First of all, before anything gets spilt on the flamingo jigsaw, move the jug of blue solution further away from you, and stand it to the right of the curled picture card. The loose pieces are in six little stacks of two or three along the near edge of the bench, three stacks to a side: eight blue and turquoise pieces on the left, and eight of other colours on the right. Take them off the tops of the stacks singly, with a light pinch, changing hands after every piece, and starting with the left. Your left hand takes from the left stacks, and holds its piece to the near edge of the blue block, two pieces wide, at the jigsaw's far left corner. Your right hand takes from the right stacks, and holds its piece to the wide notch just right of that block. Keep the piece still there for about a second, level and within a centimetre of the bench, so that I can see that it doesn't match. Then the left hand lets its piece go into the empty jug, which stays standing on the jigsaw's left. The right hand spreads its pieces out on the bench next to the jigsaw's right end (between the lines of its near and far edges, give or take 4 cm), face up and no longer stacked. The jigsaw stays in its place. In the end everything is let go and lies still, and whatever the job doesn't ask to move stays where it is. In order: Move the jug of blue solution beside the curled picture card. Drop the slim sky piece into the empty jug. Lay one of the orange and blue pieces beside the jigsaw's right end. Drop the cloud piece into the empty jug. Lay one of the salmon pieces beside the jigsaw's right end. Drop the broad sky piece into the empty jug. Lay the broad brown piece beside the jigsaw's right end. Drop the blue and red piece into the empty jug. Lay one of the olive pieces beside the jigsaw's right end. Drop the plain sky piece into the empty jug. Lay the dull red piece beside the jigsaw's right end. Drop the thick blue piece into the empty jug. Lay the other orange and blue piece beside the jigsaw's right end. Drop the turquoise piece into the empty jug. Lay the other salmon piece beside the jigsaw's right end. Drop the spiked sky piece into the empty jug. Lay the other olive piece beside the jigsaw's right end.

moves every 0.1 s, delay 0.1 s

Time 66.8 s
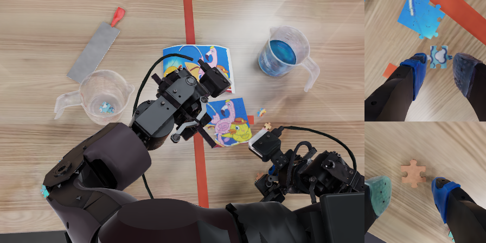C569 R575713295485598516573500569033e619637255 L532701321517598513565499424022e489640274

L475475505500496501500
L472472507501495500500
L469476507501495500500
L466480507500495501500
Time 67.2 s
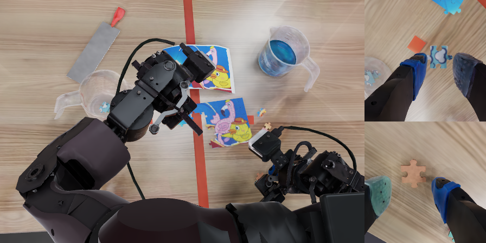C569 R575713295485598516573500569033e619637255 L522692323516598514569499428022e482637273

L466482507500495501500
R499502500 L464488508501496501500
R499502501 L462494507
R499502501 L463498506e483485497
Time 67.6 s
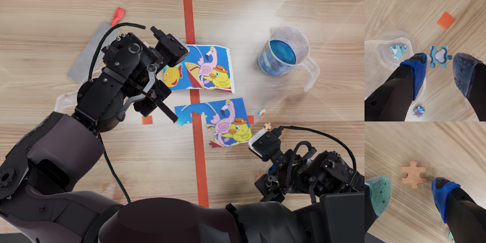C569 R575713295485598516573500569033e619637255 L512686325515598515572499430022e476634271

L476499504e488488500
R501502499 L480504503
R501502499 L484509502
R501502499 L484510501
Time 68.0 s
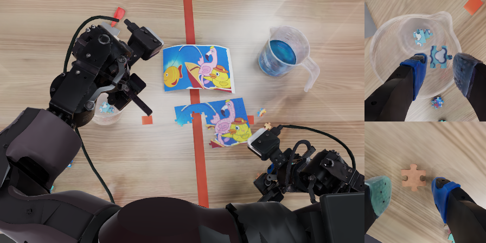C569 R575713295484597516573500569033e619637255 L501686328514598515572500431022e471629271

R501502499 L486509501
R501502499 L490506500
R501502499 L495506500
R501502499 L497508500
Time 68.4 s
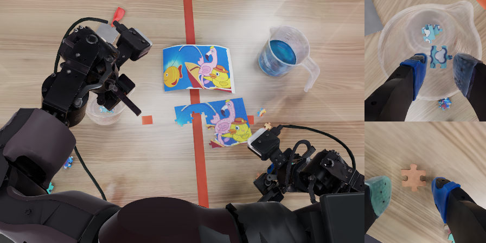C569 R575713295484597516573501569033e619637255 L497689328515598515573500431022e471629271

R501502499 L498509499
R501502499 L499509498
R501502499 L501509498
R501502499 L500508498
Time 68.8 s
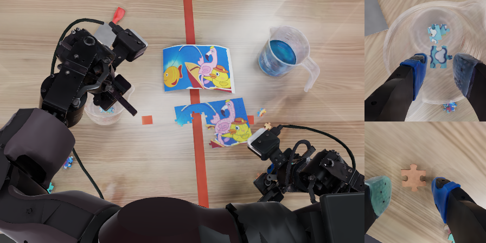C569 R575713295484597516573501569033e619637255 L495692329514598516573501432022e471629271

R501502499 L501506497
R501502499 L501504497
R501502498 L501503497
R501502499 L500503497
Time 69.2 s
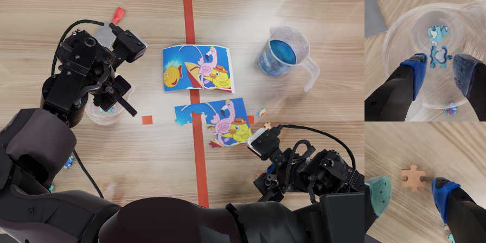C569 R575713295484597516573501569033e619637255 L495693329514598516573501432022e472630271

R501502499 L500503497
R501502499 L500503497
R501502499 L500502498
R501502499
R501502499
R501502499
R501502499
R501502499
R501502499
R501502499499500499495 L500500500500499500514
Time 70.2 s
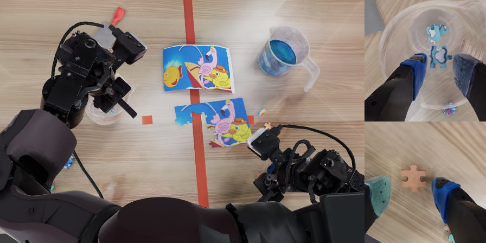C569 R575713296484597516573501569033e619637255 L495693329514598515573500432022e472630271

R502502498499500499495 L500500500500499500509
R502502499500500499495
R502501499500500499495
R502501500500500499495
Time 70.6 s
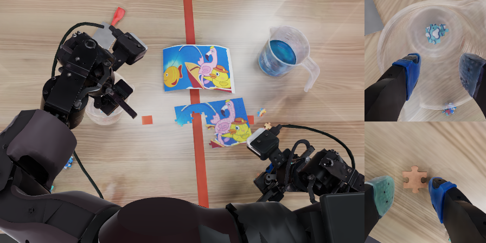C569 R574713296484597516572501569027e619637255 L495694329514598515573500432031e472630271

R502501500500501499495
R503501500500500499495
R503501500500500499495
R503501500500500499495
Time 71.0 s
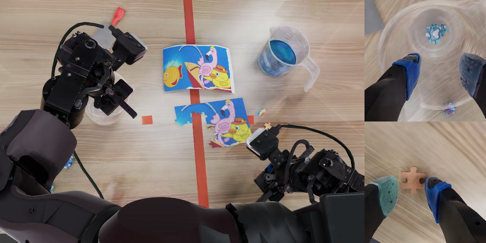C569 R574713296484597516572501569021e619637255 L495694329514598515574500432031e472630271

R502501500500500499495
R502501500
R503501500
R503501500
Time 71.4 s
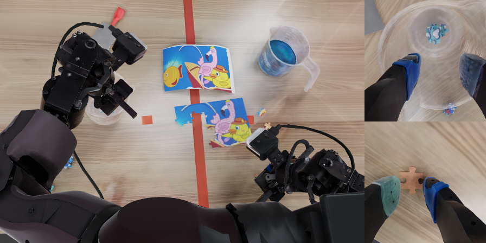C569 R574713296483597516572501569018e619637255 L495694329514598515574500432031e471630270

R503501500500501499508 L499488498
R503501500 L499477497
R503495499 L491478487
R504489499 L482484476501501500500
R503489499 L483493477
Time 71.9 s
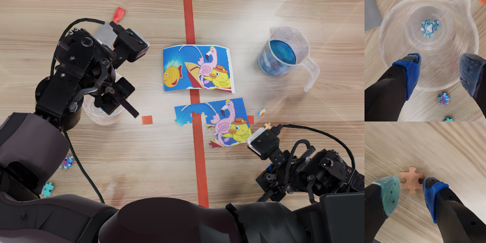C569 R575712295485598516573500568018e619637255 L495687325515598516573500432031e468627268

R500485499 L483501475499501501495
R501481498 L483504472500501500495
R501480498 L482506469
R501488498 L482514471
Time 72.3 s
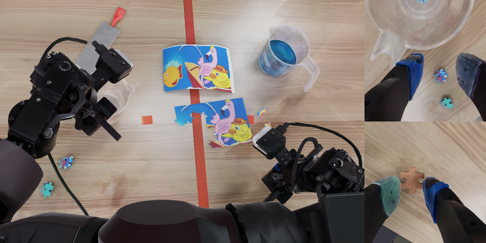C569 R576707295486598517573499569018e622635255 L488687316515598516572500431027e462623259

R500495499 L485522475499501501500
R498498499 L487523476
R498498500 L489521480
R497498500 L491519484
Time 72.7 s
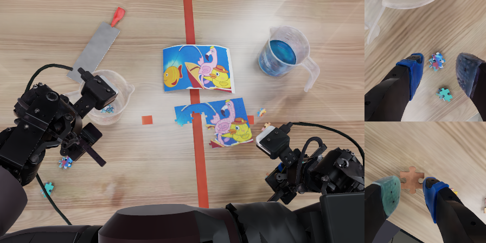C569 R577705295486598517572498569018e623633254 L484694308516597516572500431026e460620253

R497498500 L492517487499501501500
R498498500 L494513489
L497508493
L497507494
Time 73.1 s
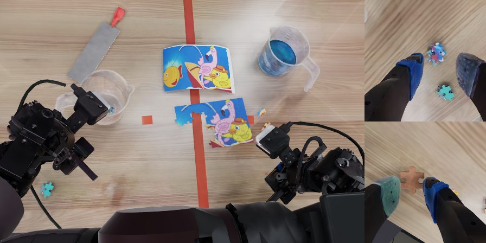C569 R576705295485598517573499569018e623633254 L481699304515598515572500430026e460620252

L497507495
L497507494
L498507494
L498507494
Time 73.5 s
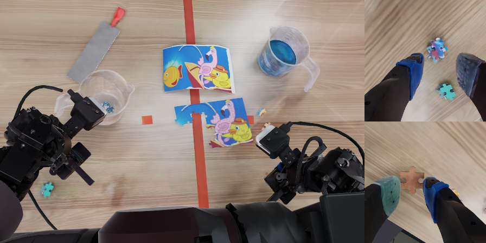C569 R576705295485598517573499569018e623633254 L480702302514598516572501431026e460620251

L498507494
L499504496
L500502498
hold
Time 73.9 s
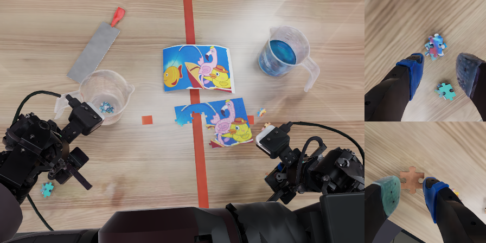C569 R576705295485598517573499569018e623633254 L479703301514598515572500431026e461621251

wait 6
R493500507 L499506500500501500500
R485501514 L497513500500502500500
R475501523 L498516500
R469500527 L499514502
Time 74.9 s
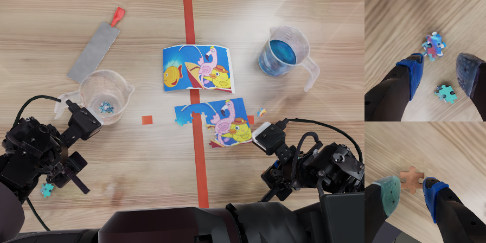C569 R574705297486598515573500568018e620636256 L478707299514598514570500429026e462623251

R478499521 L501507503
R477499521 L501504503
R475501523 L500504503
R470500526 L500504502
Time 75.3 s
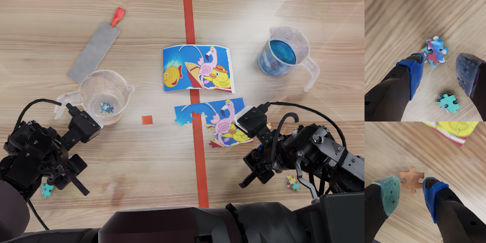C569 R566706304486598515573500568018e613640262 L478711299515598514570500429026e463625252

R469498529 L500502502
R469499529 L500500503
R470499528 L500499503
R471498526 L501499503e498496505
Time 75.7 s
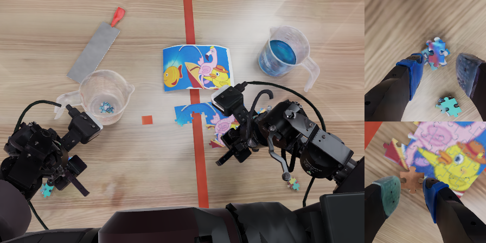C569 R556707314485598515574501568018e602643270 L478712299514598514571500429026e463626252

R474498523 L501499503e497496505
R477498520 L499498503
R484498514 L499499502
R488501511
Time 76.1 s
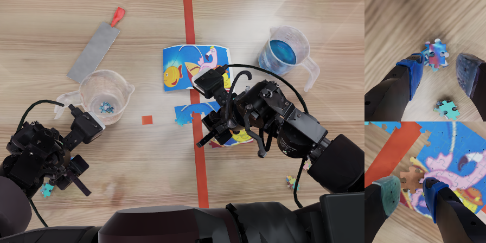C569 R548707321485598515574501568018e593643276 L479712300515598514570499428026e463625253

R490504510
R490505508
R491503508
R493502506
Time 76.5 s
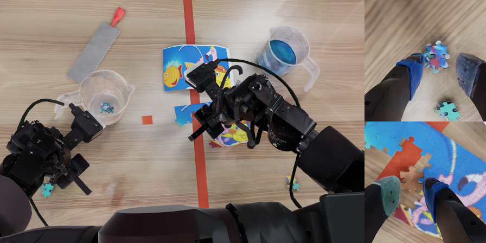C569 R545709324485598515574501568018e589642279 L479712300515598514570499428026e463625253

R495503505
R495505504e496496509
R496506503e496495509
R499504505
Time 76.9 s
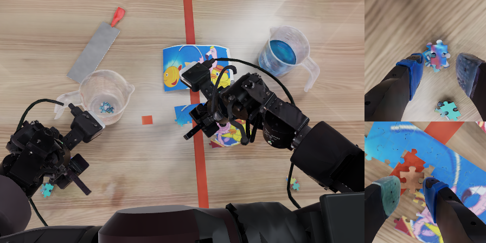C569 R543711325485598515573501568018e587642281 L479712300515598514570499429026e463625254

R500501504
R498500502
R498499501
R498499501
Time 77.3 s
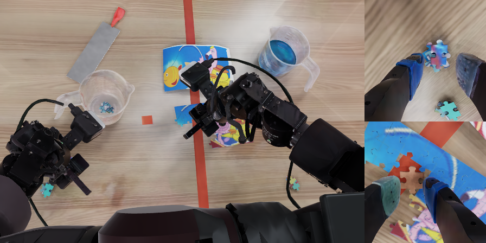C569 R544712326485598516573500568018e587641282 L479712300515598514570499429026e463625254

R498499501
hold
hold
hold
hold
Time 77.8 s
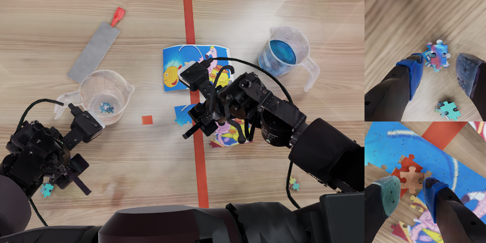C569 R543712326485598516573500569018e587641282 L479712300515598514570499429026e463625254

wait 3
R506492500500498500500
R512484500500497500500
R526486500500496500500
R538494499500495499500
R534500498499497499500
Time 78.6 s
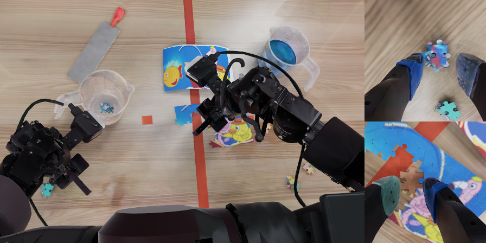C569 R547706327483597516568500573018e593640282 L479712300515598514570499429026e463625254

R534502497499497499500
R535500497500495500500
R542501498500495499500
R545502498500496498500
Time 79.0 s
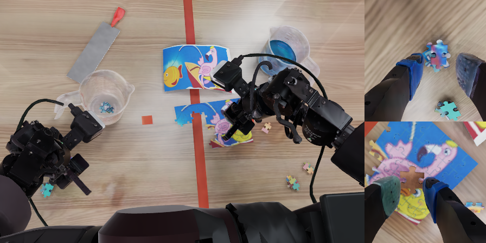C569 R560706326482597514563500578018e603639280 L479712300515598514570499429026e463625254

R544501498500496499500
R542501498500495499500
R540502498500496499500 L500499500
R534502498
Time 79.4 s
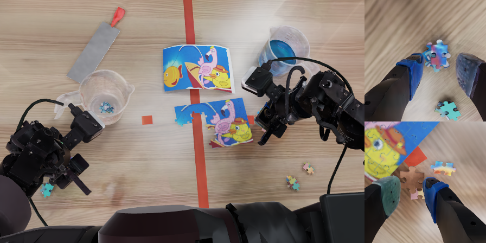C569 R575706325482597513557499582018e613636277 L479712300515598514570499429026e463625254

R529502498499499499500 L500499500
R520501498 Le497496504
R515505498 Le497496504
R511508498
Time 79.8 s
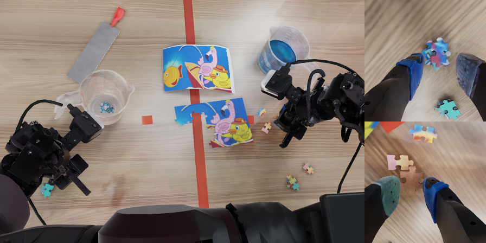C569 R583707325482598512555499584018e617633276 L479712300515598514570499429026e463624254

R511509498
R509508498
R508506498
R505507498
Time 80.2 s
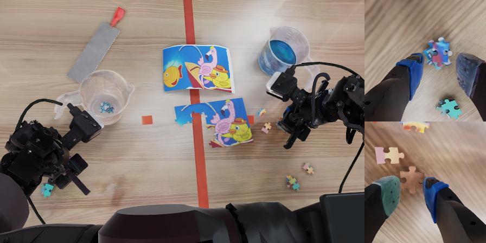C569 R586709325481597513556500583018e617633275 L479712300515598514570500429026e463624254

R504508497
R503509497
R500505498
R500502498
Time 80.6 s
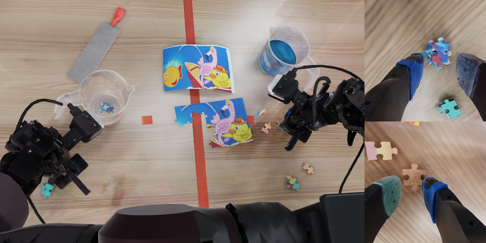C569 R588712325482597513556500583017e617633276 L479712300515598514570499429026e462624255

R500501499500499500508
hold
R500500500
R500500500500500500508
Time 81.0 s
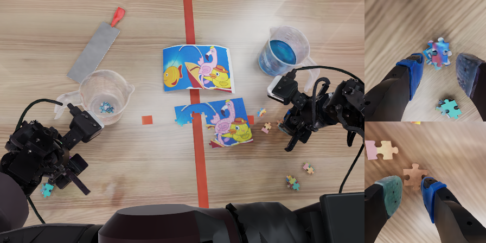C569 R588712325482598512556500583015e617634276 L479712300515598514570499429026e462624255

hold
hold
R500500500500500500508
R500498500500500500514 L501500500
R500497500500500500513 L502499501
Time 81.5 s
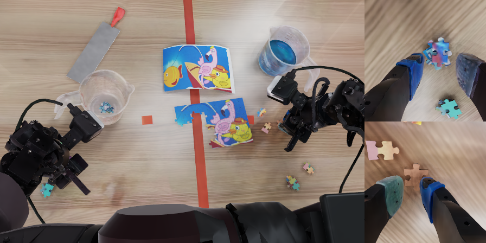C569 R588712325482598512555500583016e617633275 L479712300515598514570500429026e462624255

R501488498500502500507
R502479496500504500500
R506481483501510500500
R510488470501515499500
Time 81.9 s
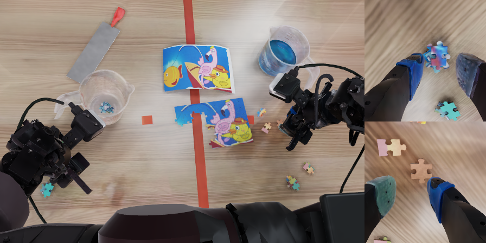C569 R587708324482598512557500582026e619632274 L479711300515598515570499429026e462624255

R509497471498509499500
R508500469497509499500
R508499468499514500500
R506500471499510500500
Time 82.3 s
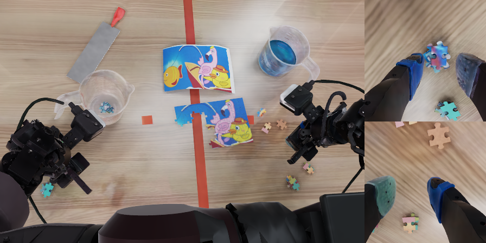C569 R590705314485597517572499569026e625630266 L479711300515598514570499429026e462624255

R507501471498509499500
R505499476499510500500
R505499476499509500500
R505500480499507500500
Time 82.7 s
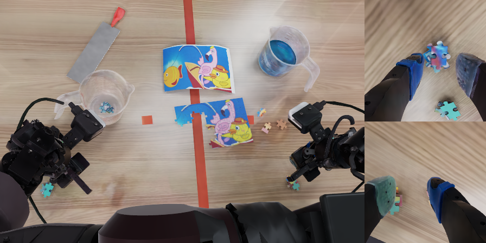C569 R591704305488597518581499559026e628627260 L479711300515598514570500429026e462624255

R503500487499504500500
R503500490499503500500
R502499491500504500500
R503499491500504500500
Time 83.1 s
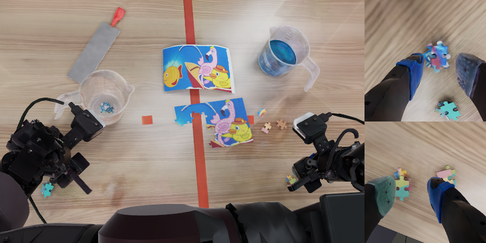C569 R592705299489598519585499552026e630625256 L479711300515598514570500429026e462624255

R502499491500503500500
R503499492500504500500
R502499491500504500500
R502499493
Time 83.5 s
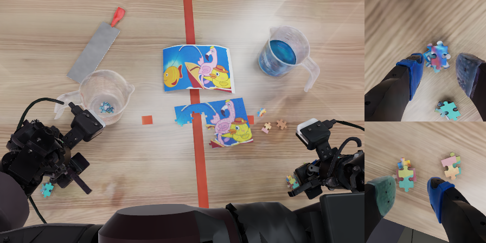C569 R593704296490598520588499548026e631624255 L479711300515598514570500429026e462624255

R501499496
hold
hold
hold
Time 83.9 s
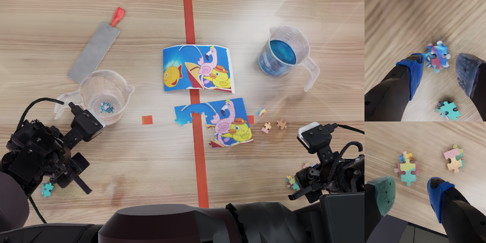C569 R593704295490598519588499547026e631624254 L479711300515598514570500429026e462624255

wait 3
L500500500500500500495
L500500499500500500495
L500500500500500500495
L500501500500500500495
L500501499500500500495
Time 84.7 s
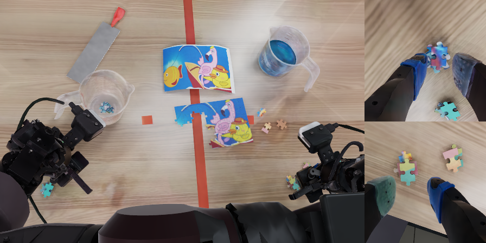C569 R593704295490598520588499547026e631624254 L480711301515598515570500429020e462624255

L500500500500500500495
L499500499500500500495
L500500499500500500495
hold
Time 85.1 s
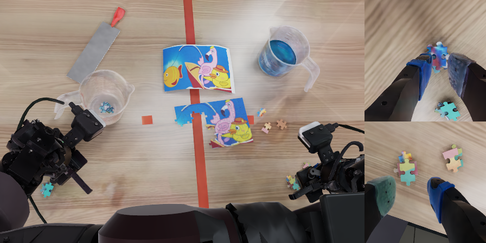C569 R593704295490598520588499547026e631623254 L480711301515598515570500429013e462624255

hold
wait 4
L499494499
L497487498
L496480496
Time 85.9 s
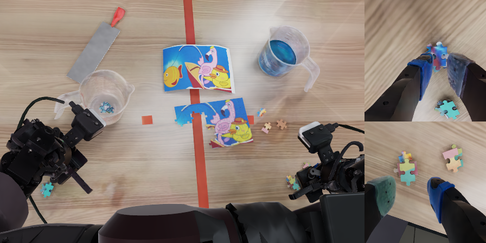C569 R593704295490598520588499547026e631623254 L480710301516598515570500429012e462622254

L495476495
L496485496
L497495498
L500501497
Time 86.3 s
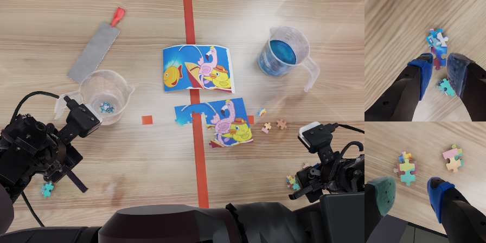C569 R593704295490598520588499547026e631623254 L478703300515598515570500428012e459617252

L501501498
hold
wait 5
R499506496 L510501504500498500500
R498513493 L520501507500497500500
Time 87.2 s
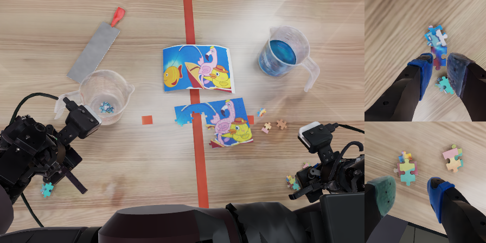C569 R593704295490597520588499547026e631624254 L478703299514598515571500429012e459618252

R498516492 L533501512500496498500
R498516493 L537501515501495498500
R498511496 L529499515502497498500
R498507498 L529499514501498498500
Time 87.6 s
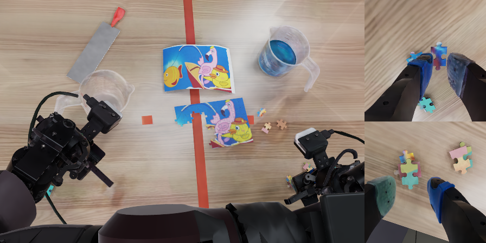C569 R593709294490597520589499546026e630626253 L486704301512598514575500434012e461622254

R498506499 L532500516501496500500
R499507499 L539500518502495499500
R499504499 L541500518502496498500
R498502500 L539501517501496499500
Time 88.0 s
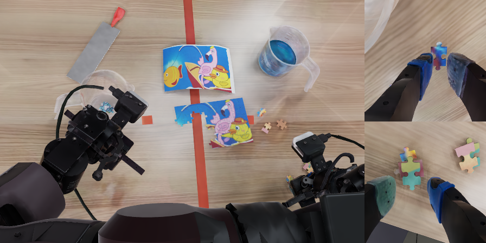C569 R593711292490598519589500546026e629627252 L500705307512598516580500441012e467630258

L540500517501496499500
L526500512
L526500513501498499500
L528501515501495500500
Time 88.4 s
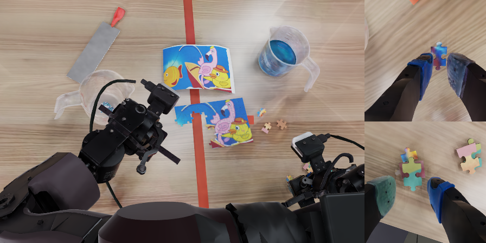C569 R592712292490598519589500546026e629627252 L513705311512598516584499445012e475636263

L538500517502495499500
L527499512e521511509
L524499511501499500500
L524500512
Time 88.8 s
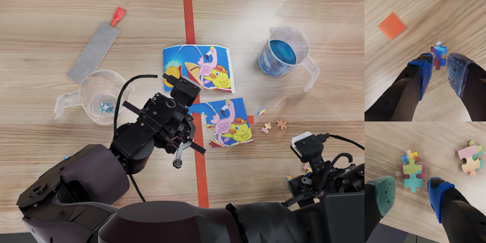C569 R592712292490598519589500546026e628628252 L524706315511598518587499450012e483640267

L527500511500499499500
L519498510
L512502509
L510505508
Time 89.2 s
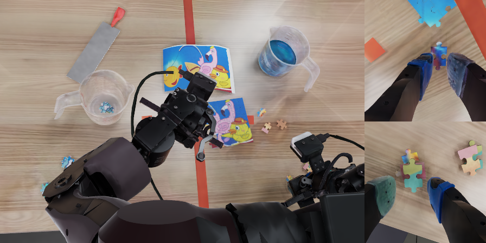C569 R592712292490598519589500546026e628628252 L531706317512598517588498452012e489642270

L511504507
L511502507
L508502507
L505503506
